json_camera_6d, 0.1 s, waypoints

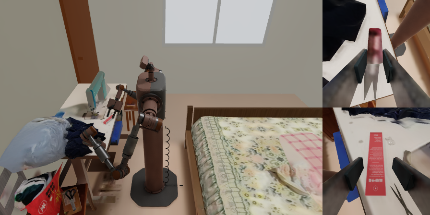R -467 82 1990, -33 93 -16, -89 -25 39, 51. L -461 305 1662, 14 39 91, 97 13 -21, 25. Camera 1930, 0 -84 -54
{"right": {"position": [-0.467, 0.082, 1.990], "rotation": [-0.319, -0.266, -0.910, -0.888, -0.252, 0.385], "gripper": 0.051}, "left": {"position": [-0.461, 0.305, 1.662], "rotation": [0.197, -0.911, 0.361, 0.970, 0.127, -0.209], "gripper": 0.025}}

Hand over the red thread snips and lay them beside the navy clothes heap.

{"right": {"position": [-0.467, 0.086, 1.992], "rotation": [-0.318, -0.267, -0.910, -0.889, -0.249, 0.384], "gripper": 0.052}, "left": {"position": [-0.461, 0.308, 1.664], "rotation": [0.194, -0.912, 0.362, 0.970, 0.124, -0.208], "gripper": 0.000}}
